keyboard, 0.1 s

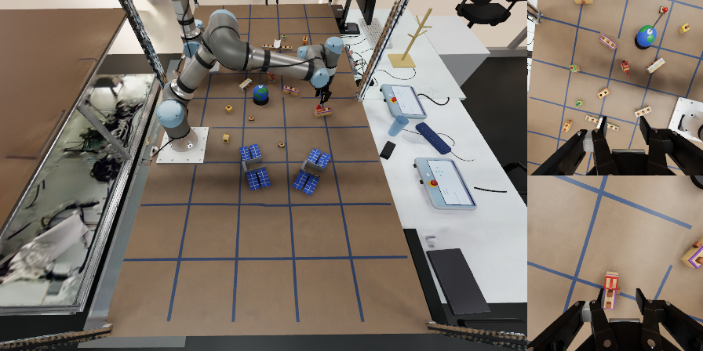R 306 884 994, -1 100 0, -34 0 94, 55. L 39 593 1413, 0 100 0, -97 0 -26, 55. Camera 991, -1 87 49, 100 1 0

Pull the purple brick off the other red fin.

R> d1 s2 e1
